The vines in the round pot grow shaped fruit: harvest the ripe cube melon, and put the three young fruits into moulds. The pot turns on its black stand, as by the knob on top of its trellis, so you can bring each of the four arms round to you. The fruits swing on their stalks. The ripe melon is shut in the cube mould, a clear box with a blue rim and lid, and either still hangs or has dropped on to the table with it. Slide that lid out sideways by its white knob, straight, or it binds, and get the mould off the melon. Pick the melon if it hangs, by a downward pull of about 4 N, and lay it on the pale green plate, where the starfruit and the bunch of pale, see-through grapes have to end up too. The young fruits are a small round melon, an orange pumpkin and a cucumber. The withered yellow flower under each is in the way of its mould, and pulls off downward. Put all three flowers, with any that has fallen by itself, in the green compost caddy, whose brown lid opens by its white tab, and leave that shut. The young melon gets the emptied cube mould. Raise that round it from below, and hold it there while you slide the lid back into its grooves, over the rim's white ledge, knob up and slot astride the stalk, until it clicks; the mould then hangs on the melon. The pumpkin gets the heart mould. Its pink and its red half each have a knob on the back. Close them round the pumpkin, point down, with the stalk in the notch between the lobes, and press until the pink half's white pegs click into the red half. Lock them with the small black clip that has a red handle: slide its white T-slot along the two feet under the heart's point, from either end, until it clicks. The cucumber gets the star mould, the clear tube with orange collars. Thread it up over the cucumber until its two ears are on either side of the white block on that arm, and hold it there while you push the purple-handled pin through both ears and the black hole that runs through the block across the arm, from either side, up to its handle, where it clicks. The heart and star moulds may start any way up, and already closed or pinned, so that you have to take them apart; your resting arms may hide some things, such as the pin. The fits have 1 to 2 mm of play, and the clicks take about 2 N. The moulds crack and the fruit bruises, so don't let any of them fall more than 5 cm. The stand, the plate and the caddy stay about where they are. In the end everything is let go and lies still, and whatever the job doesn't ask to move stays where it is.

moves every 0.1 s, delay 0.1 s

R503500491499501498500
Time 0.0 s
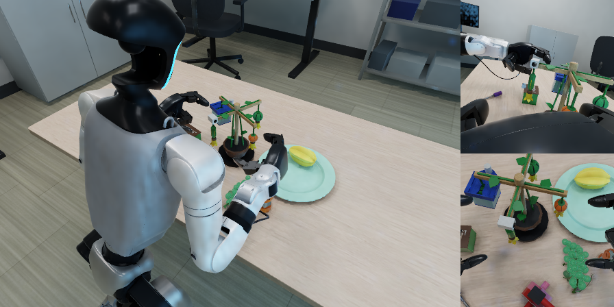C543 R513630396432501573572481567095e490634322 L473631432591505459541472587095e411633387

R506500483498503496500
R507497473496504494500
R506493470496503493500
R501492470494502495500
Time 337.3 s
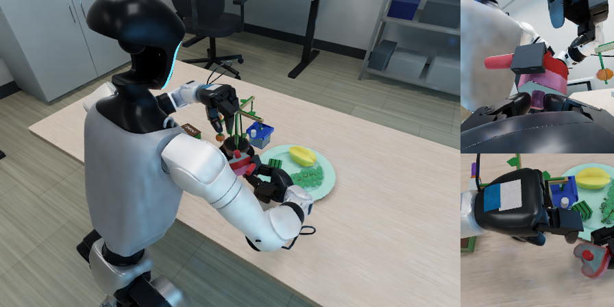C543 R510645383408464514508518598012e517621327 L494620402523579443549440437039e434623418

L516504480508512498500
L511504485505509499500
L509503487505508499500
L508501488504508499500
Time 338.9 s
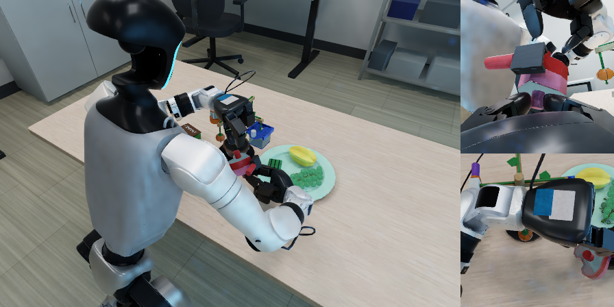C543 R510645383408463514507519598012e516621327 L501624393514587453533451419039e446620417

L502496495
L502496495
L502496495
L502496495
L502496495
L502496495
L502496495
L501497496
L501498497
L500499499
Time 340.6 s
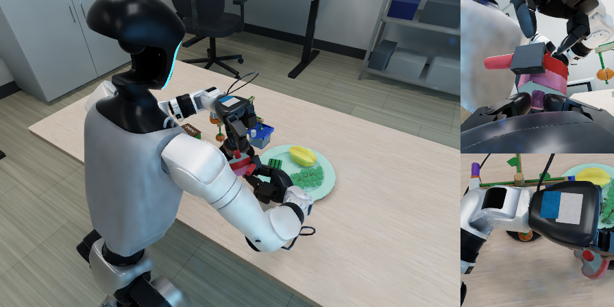C543 R510645383408463514507519598012e516621327 L502625391513587453530451418039e447621416

L500509497
L500509496501501501500
L501510495
L501509495501501501500
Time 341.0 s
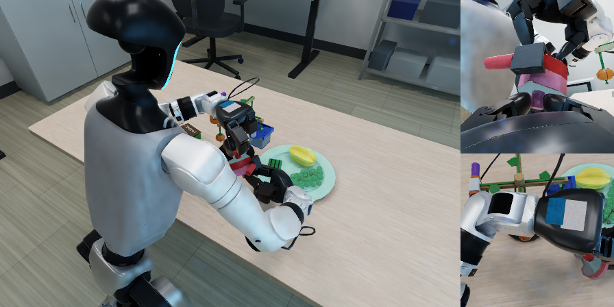C543 R510645383408463514507519598012e516621327 L502627390512588455530453417039e448621415

L501510496502500502500
L500508496
L500506497
L500503498
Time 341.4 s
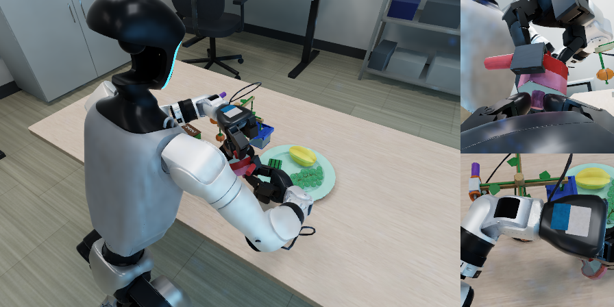C543 R510645383408463514507519598012e516621327 L502630388511589456530455416039e448622414

L500502499
L500502499
L500502499
hold
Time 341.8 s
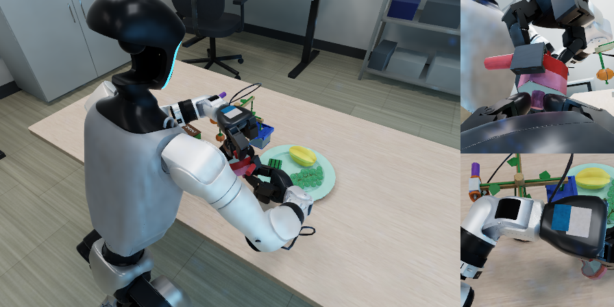C543 R510645383408463514507519598012e516621327 L503630388511589457530456416039e448622414

hold
hold
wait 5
L499500500500500500463
L500500500500500500463
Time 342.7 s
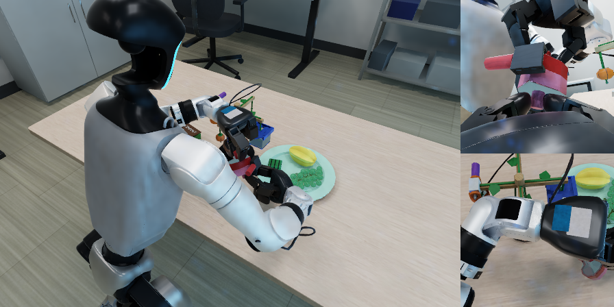C543 R510645383408463514507519598012e516621326 L503631388510589457530456416033e448622413

L500500500500500500475
L500499500500500499491
L500499500500500499491
L500499500500500499491
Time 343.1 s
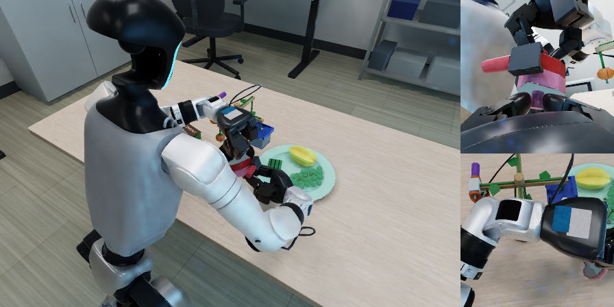C543 R510645383408463514507519598011e516621326 L502631388510589456530456416013e448623413

hold
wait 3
R500500501500500500529
R500500501500500500529
R500500501500500500521
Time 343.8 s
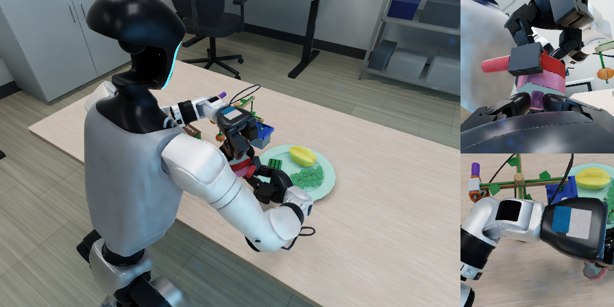C543 R510645383408463514507519598016e516621327 L502631388510589456530456416013e448623413

R500501500500500500514 L501498501
R500501499500500500510
R500501499500500500508
R500501499499500500506
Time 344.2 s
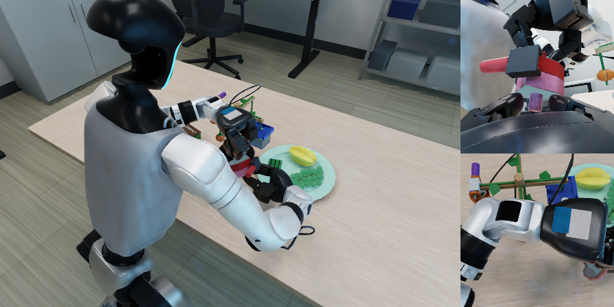C543 R509645383408463514507518598028e516621327 L502631388510589457530456416013e448623413

R500501499499500500505
R500501499499500500505
R501501499499500500505
R501501499499500500505
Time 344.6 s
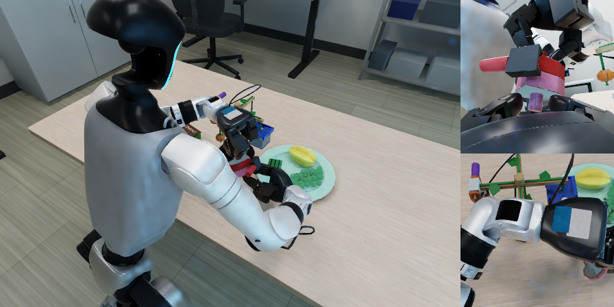C543 R509645384408463513507518598029e516621327 L502631388510589457530456415013e448623413

R501501499499500500505
R501501499499500500505
R501501499
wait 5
R505503499 L496498502499497500491
R511505498 L492496504497493500491
R518509498501501497500 L483492504495489500491
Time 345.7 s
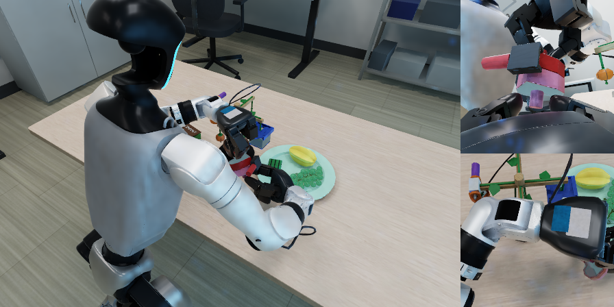C543 R511645383408463514507519598030e517621328 L502630388511589456531455417013e447623413

R521511498502502495500 L477489504494488501491
R519511500503505489500 L472487499493488503491
R516511500503507484500 L470487495492488505491
R514508501504508481500 L472491490490488507491
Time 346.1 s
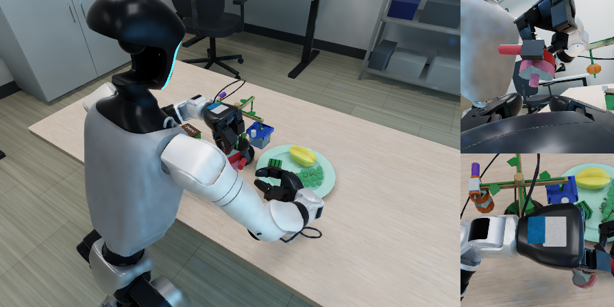C543 R517648383406470516511516598030e517622332 L494628389515586451545450426013e436628411

R515507502505509480500 L476495489489488508491
R515505502506508481500 L484499489488488508491
R515504502506508481500 L489503492489487509491
R516503501505509480500 L494505494490486508491
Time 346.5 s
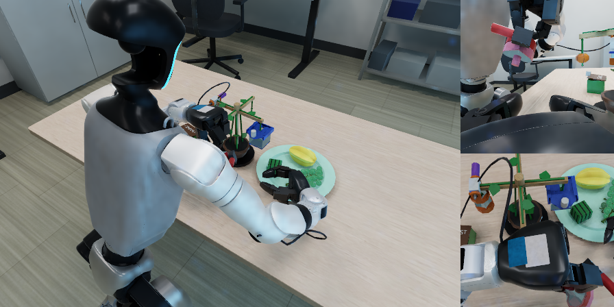C543 R522650384403490523522506597030e518621330 L486626386516580441560445442013e425632405

R516502500505509480500 L497508496490485508491
R514499500506508480500 L501510498490484508491
R514498500506507481500 L504511499490484507491
R513498498506507481500 L508512500491484507491
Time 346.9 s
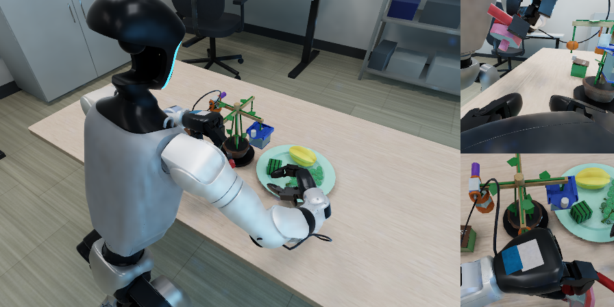C543 R527651384406511533532495594030e518620327 L486628385520573434574445462013e420634397

R511497498506507480500 L510514500491484507491
R508496496506507480500 L516520499490484508491
R506495496506507480500 L522525498490485509491
R501494496506506482500 L527530495492487510491
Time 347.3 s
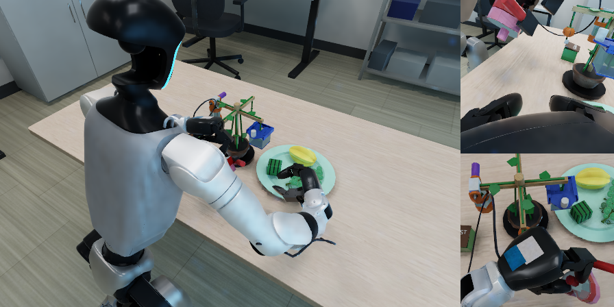C543 R531651382414530541538482591030e518618322 L491632386530566431583446485013e421636390

R499493496505505483500 L528532491494489510491
R497493497504504485500 L525529489496492508491
R493491496504505484500 L514520490498496506491
R488489494505506483500 L504511492500500503491
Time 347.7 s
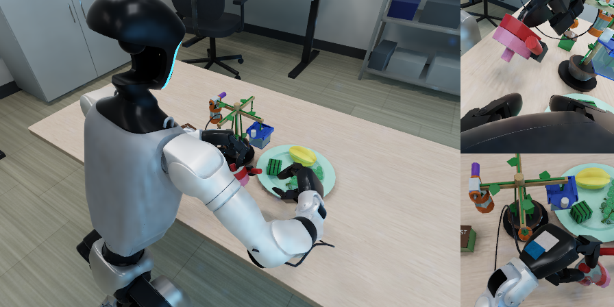C543 R530649380424544548538471588030e516614315 L500641386534562430589454502013e427637385

R484483494506506482500 L500504493
R485480497507505484500 L499501493
R488481499506504486500 L499501492
R492484499505503489500 L499500492
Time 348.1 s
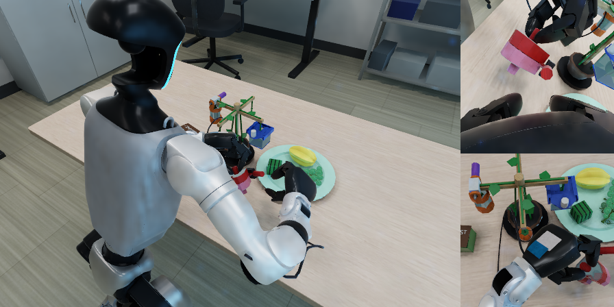C543 R525645377436554554538460584030e513609307 L501643386534563430589455504013e428637385

R494486498504503491500 L499500492
R496488498503503492500 L499500492
R496490498503502493500 L499501492
R496491498502502494500 L499500492
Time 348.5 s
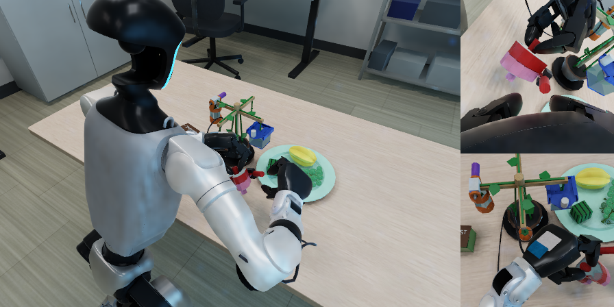C543 R523641377443558558536454581030e512606303 L501643386534563430589455503013e428637385

R496491498502502494500 L499500494
R496491498502502494500 L499500495
R498493499502502495500 L499500495
R499496499501501497500 L499500495
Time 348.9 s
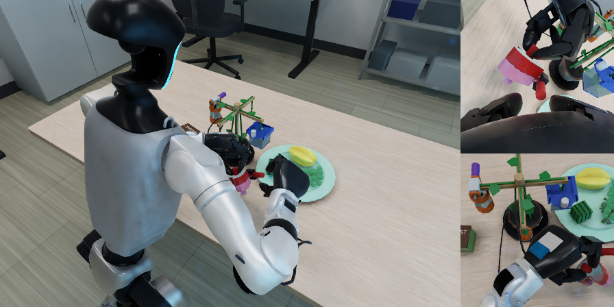C543 R521639376448560561535450579030e510604301 L501643385533563430589455502013e428637385

R500498499 L499500495
L499500496
L499500498
hold
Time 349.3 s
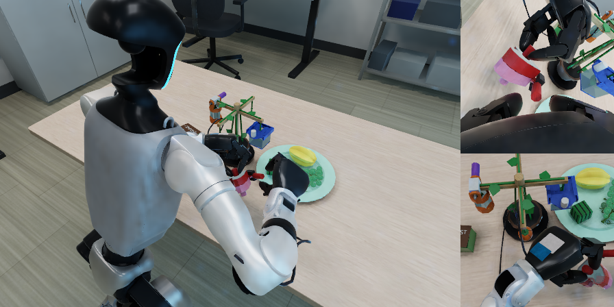C543 R521638376449560561534449579030e510604301 L501643384533563430589455501013e428637384

hold
hold
hold
hold
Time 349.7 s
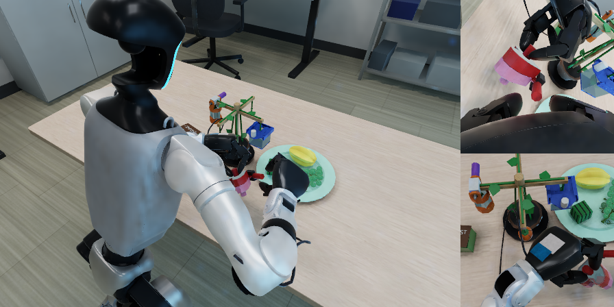C543 R521638376449560561534449579030e510604301 L501643384533563430589455501013e428637384

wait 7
R497504504
R494508507
R492510508501500500500
R493508505
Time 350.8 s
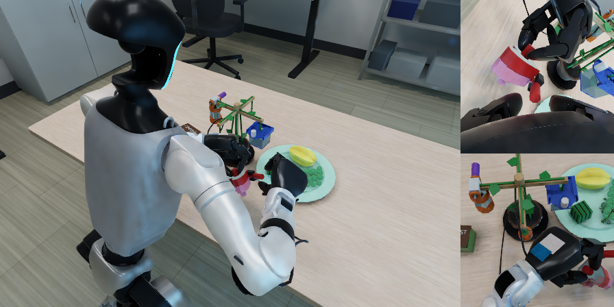C543 R520639377450560562534448579030e510605301 L501643384533563430589455501013e428637384

R495507504
R496506504
R495507505
R495507505
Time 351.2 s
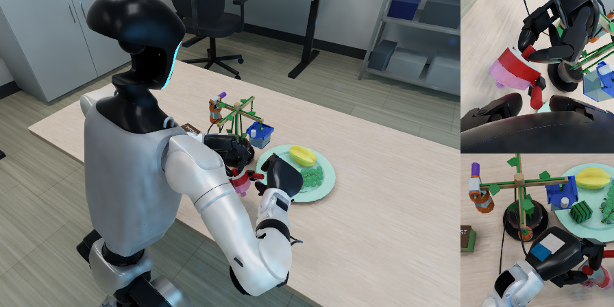C543 R518641379450560562534448578030e509608302 L501643384533563430589455501013e428637384

R494507506
R495506504
R497504502
R498502501
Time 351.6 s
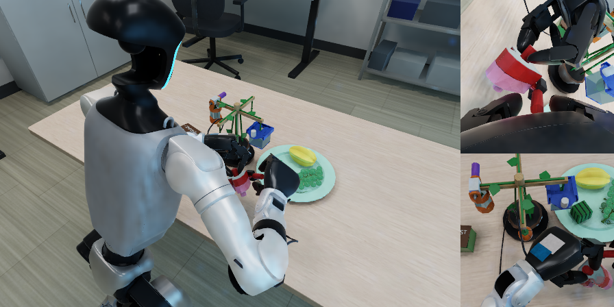C543 R517643380450560562534448578030e509610303 L501643384533563430589455501013e428637384

hold
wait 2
R499501501
hold
R499501500501500500468
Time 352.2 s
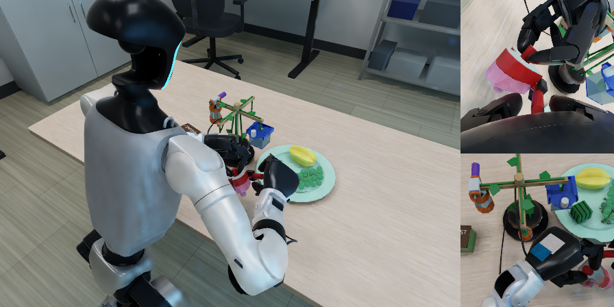C543 R517643380450560562534448578030e509610303 L501643384533563430589455501013e428637384

R499500500501500500468
R499500501501500500478
R499500500500500500492
R499500500500500500492
